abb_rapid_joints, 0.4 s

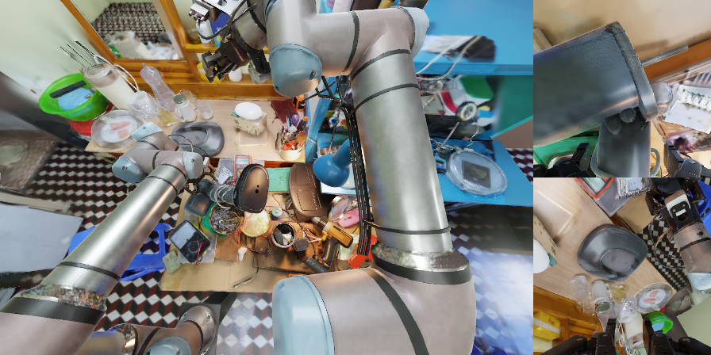R joints 98 -57 38 -99 -51 -26, 737 150 515, 27 68 -68, -75 60 29, 30. L joints 88 -69 94 -97 -116 121, 533 252 149, -29 -44 -85, 87 -48 -5, 77. Camera 305 -13 790, 41 3 -91, 3 -100 -2
T_ROB_R: MoveAbsJ [98.2,-56.7,37.9,-98.6,-51.0,-25.9], vmax, fine, tool0;
T_ROB_R: g_MoveTo 29.6;
T_ROB_L: MoveAbsJ [87.6,-68.9,93.6,-97.2,-116.5,120.5], vmax, fine, tool0;
T_ROB_L: g_MoveTo 77.2;

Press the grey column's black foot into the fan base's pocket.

T_ROB_R: g_MoveTo 29.8;
T_ROB_L: MoveAbsJ [86.7,-68.6,96.5,-100.7,-116.8,119.4], vmax, fine, tool0;
